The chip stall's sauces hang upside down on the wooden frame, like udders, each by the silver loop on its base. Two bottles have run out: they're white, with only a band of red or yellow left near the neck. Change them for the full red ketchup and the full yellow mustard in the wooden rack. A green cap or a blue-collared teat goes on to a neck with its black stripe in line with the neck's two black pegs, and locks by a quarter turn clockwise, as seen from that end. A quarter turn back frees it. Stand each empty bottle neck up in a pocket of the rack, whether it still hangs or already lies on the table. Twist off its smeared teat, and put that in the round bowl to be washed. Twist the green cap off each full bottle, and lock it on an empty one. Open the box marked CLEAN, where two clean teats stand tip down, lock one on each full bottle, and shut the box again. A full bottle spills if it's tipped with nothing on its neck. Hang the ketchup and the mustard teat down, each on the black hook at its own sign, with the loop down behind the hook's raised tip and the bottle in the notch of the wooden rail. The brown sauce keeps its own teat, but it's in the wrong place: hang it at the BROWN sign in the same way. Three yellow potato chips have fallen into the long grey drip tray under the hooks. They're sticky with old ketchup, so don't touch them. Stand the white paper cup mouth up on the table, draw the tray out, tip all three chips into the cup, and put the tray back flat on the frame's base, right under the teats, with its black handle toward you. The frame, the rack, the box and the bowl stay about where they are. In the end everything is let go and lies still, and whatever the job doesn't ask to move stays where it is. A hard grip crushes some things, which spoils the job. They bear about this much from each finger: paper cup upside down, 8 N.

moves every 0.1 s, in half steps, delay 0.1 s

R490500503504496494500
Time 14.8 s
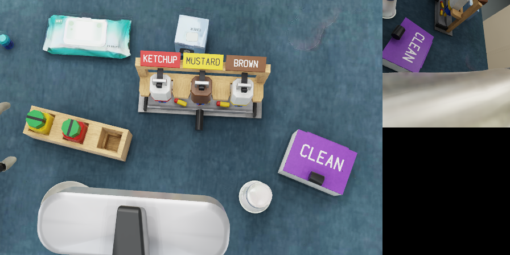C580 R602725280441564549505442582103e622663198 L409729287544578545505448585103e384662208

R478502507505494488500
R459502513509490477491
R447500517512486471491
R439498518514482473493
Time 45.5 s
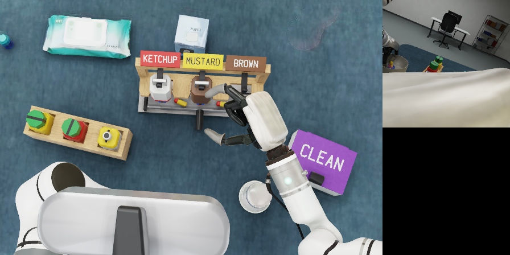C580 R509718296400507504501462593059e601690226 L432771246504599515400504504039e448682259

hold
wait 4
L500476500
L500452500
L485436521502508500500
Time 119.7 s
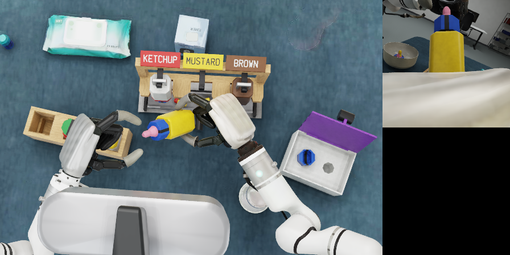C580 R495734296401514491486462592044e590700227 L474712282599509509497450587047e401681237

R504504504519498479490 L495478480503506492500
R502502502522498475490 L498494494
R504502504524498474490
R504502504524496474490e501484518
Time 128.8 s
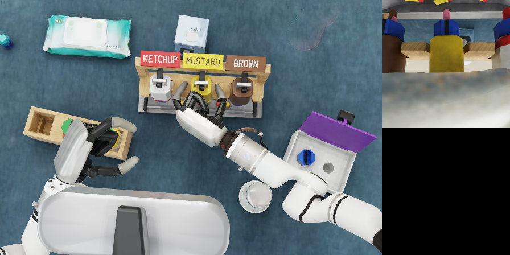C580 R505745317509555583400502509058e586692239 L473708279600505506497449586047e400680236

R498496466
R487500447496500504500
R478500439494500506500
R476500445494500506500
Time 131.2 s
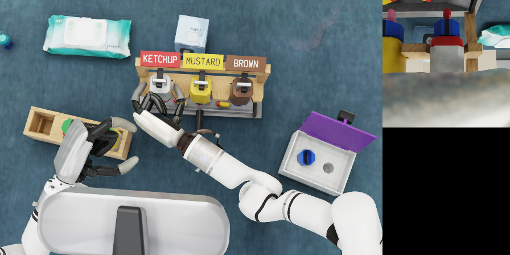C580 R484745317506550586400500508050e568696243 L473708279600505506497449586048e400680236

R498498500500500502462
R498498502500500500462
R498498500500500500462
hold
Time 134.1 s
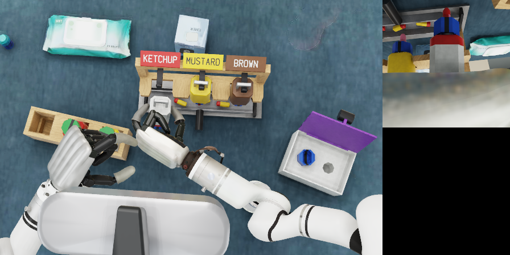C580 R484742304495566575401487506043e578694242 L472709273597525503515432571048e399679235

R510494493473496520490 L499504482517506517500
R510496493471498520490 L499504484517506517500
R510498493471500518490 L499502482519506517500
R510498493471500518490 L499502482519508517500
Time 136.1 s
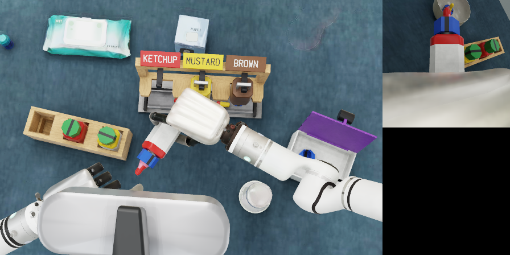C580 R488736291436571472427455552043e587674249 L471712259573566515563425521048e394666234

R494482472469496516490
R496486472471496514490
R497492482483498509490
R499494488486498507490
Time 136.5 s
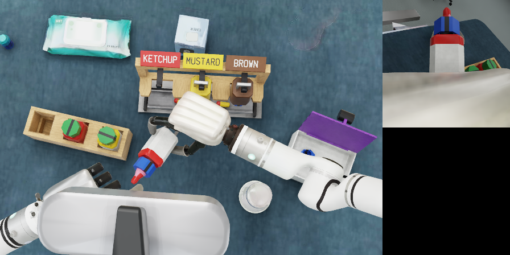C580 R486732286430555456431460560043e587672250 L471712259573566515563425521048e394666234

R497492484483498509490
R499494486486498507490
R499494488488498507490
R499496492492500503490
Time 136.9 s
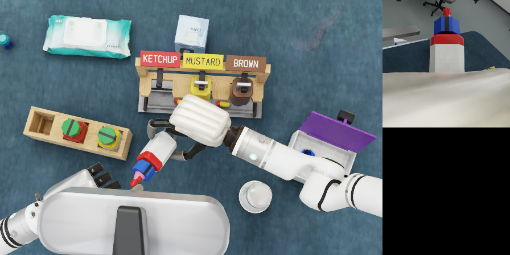C580 R486730283427545449432463564043e587671250 L471712258573566515563425521048e393666233

R499498492492500503490
R497494490488498507490
R497494488488498507490
R497500490494500502490
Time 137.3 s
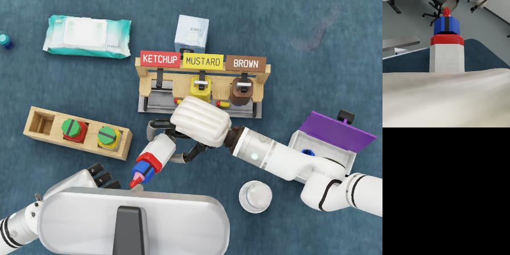C580 R486729281426539445433465566043e587671250 L471712258573566515563425521048e393666233

R500502494
hold
hold
hold
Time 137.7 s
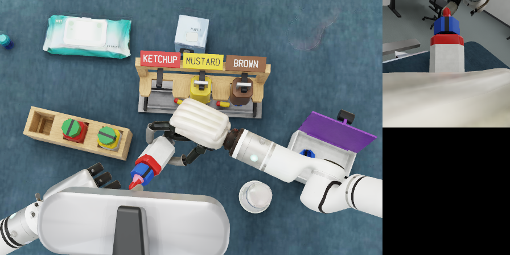C580 R485729280425537445434466567043e587671250 L471712258573566515563425521048e394667234

L502506506506502496500
L507512512509502491500
L515516519509502487500
L515518523507502488500
L515516523507500492500
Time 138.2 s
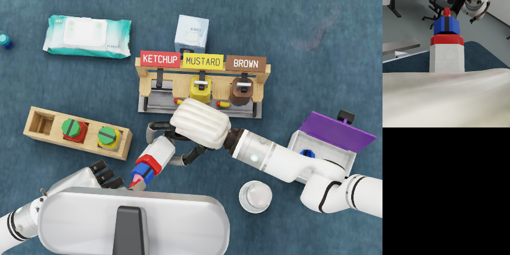C580 R485729280425537445434466567043e587671250 L472715261577562517560421516048e396674234

L513510519506500494500
L509504511504500494500
L507502512e501516492
L509504511e499510492
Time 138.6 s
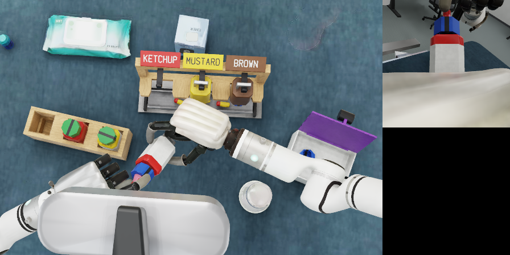C580 R485729280425537445434466567043e587671250 L474718264579558519556418513048e399680234

L509506511
L509506509
L509506511
L509504511
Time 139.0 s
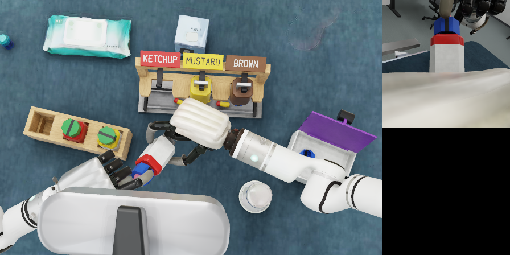C580 R485729280425537445434466567043e587671250 L476719266579558519556418513048e400682234

L506500508500500500460
L502498504500500500460
L500498502500500500470
L500498502500500498470
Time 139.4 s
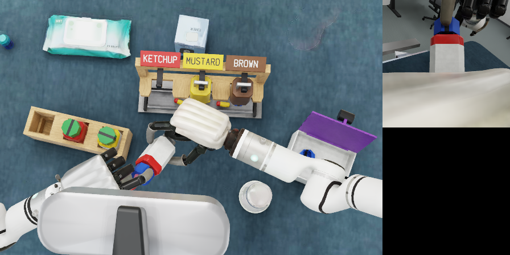C580 R485729280425537445434466567043e587671250 L476720267579558519556418513035e400683234

L500498502500500498470
hold
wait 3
R500500500500498500526
R500500500500498500526
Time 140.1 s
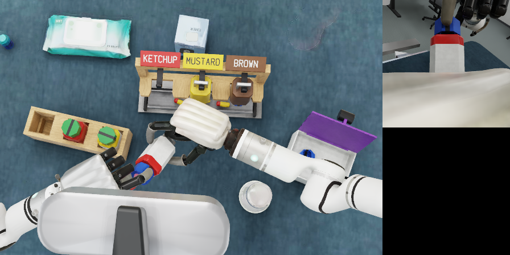C580 R485729280425537445434466567043e587671250 L476719267580557519556418513034e400683234

R500500500500500500521
R500500500500500500506
hold
hold
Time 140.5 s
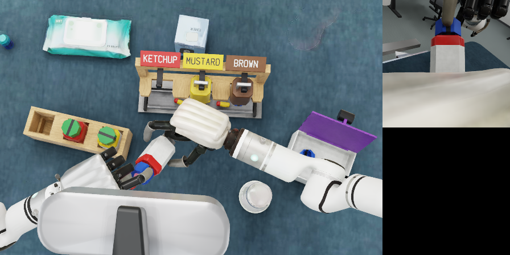C580 R485729280426537445434466567058e587671250 L476719267580557519556418513034e401683234

hold
R512486505
R525472508
R533462514
R535458512
R522474507 L487500511494496502490
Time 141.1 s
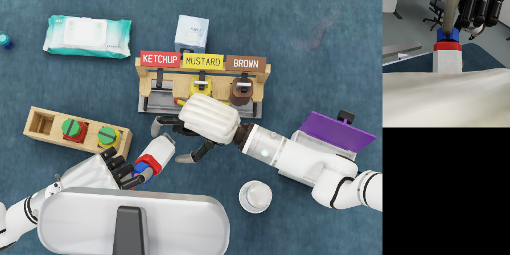C580 R490723282425537444434466567058e589666250 L476719267580557519556418513034e400682234

R508492503 L473498524486492503490
L456498539480486505490
L447498545476484508490
L452500539480486507490
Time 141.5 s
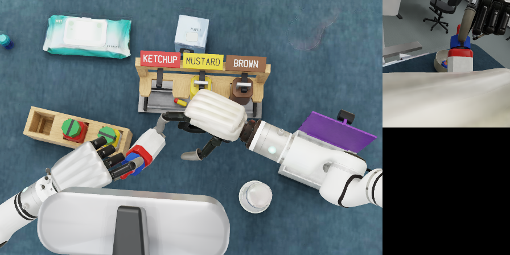C580 R492721283426537444434466567058e591663250 L471718273578561517556421525034e398678234

L452500539482486507490
L449498541476484506490
L452498539480486507490
L452500537482486507490
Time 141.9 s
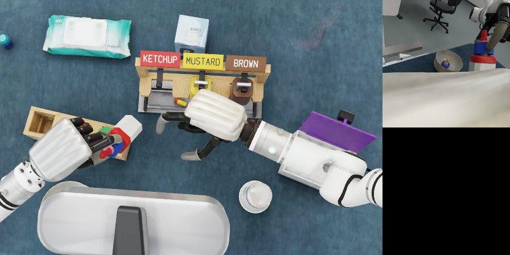C580 R492721283426537444433466566058e591663250 L461718281574566515555428543034e394669233

L447500541478484507490
L452500537480486507490
L450502535482486507490
L444504538478484507490
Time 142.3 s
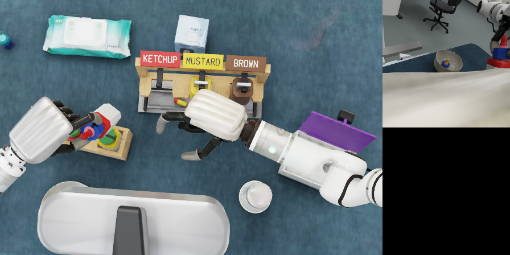C580 R492721283426537444433466566058e591663250 L452718288570570512553438558034e393660233

L446502535480486507490
L446504531483486509490
L438510532481482511490
L442508528483484509490
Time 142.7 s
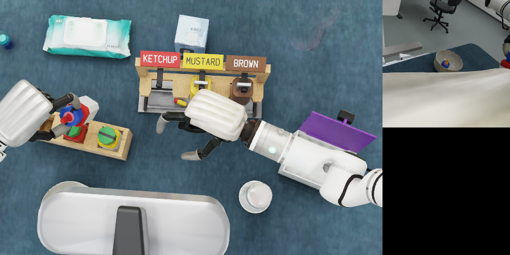C580 R492721283426537444433466566058e591663250 L441719295566575508549450571034e392653233

L441512524478484507490
L435518524475480510490
L453512517485486509490
L460512507480488505490
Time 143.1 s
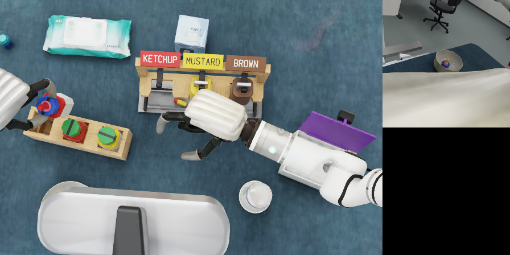C580 R492721283426537444433466566058e591663250 L429721300561579504541464584034e393646233

L452520503470484506490
L444526502468480508490
L452526497468482506490
L462536494472486506490
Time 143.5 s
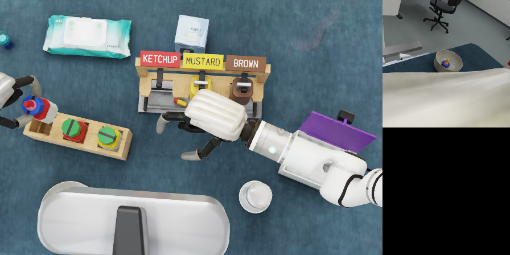C580 R492721283426537444433466566058e591663250 L421725301559580494532483593034e395640234

L470540496478490505490
L476540494482490503490
L484530495488494503490e498506500
L492524499494498502490
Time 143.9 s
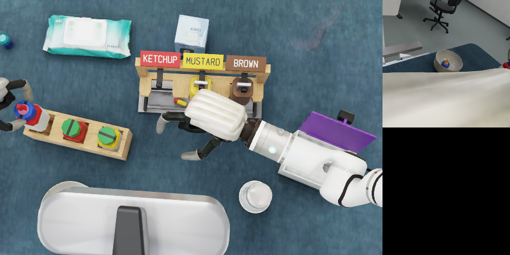C580 R492721283426537444433466566058e591663250 L415732300558580487525498597034e396639236

L496522498
L498522496
L496518498
L496516498
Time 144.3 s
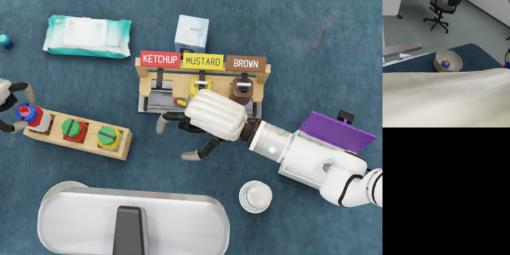C580 R492721283426537444433466566058e591663250 L415737300558580485525500597034e396642236

L496514498
L498516498
L498512500
L496506500
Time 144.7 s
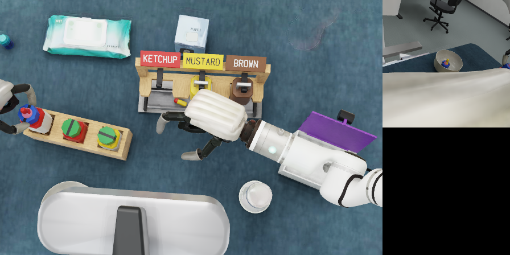C580 R492721283426537444433466566058e591663250 L415740300558580485525500597034e395645237

L496500500
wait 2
L496500500
L496500500
hold
L496502502
L494504504
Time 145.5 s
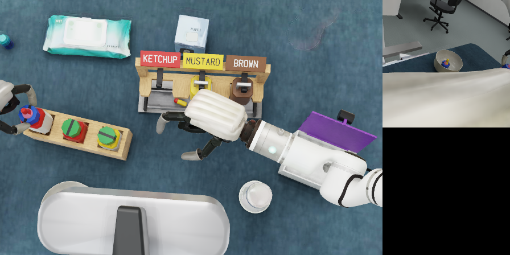C580 R492721283426537444433466566058e591663250 L415740300558580485525500597034e395645237

L498512502
L502518498
L504524498
L502528500
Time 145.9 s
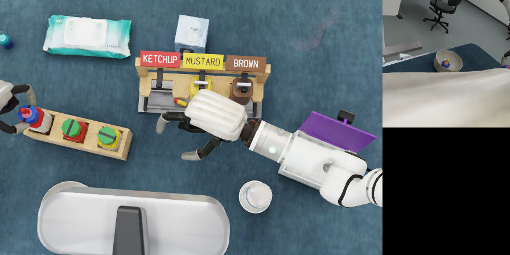C580 R492721283426537444433466566058e591663250 L414742300557581486524500597034e395648237

L504530500502500498490
L504528498
L504524498
L502520500
